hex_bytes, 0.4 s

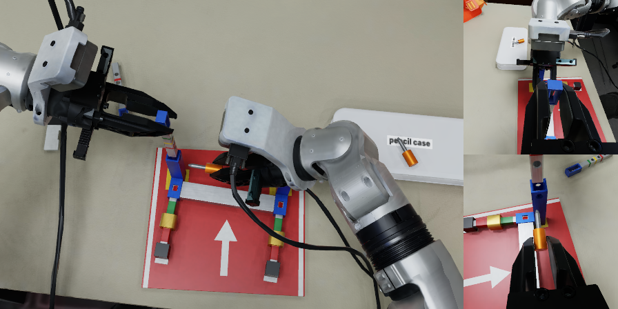R -15 613 211, -78 61 11, 18 5 98, 12. L -70 498 223, 95 26 -17, -17 0 -98, 13. Camera 689, 0 94 35, 100 0 0

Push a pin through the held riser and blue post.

7F98038097F37ED80DFFF7FA8048037F38027F7FFF
